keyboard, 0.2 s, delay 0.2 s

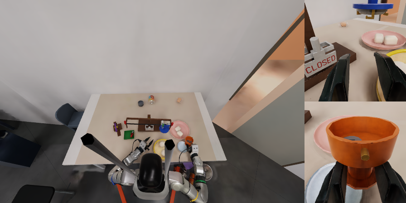R 312 992 337, -12 32 94, 99 0 13, 32. L -11 952 357, 68 1 73, 73 4 -68, 30. Camera 1077, 0 78 63, 100 0 0

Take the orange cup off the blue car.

R> i3 q7 l19 x31
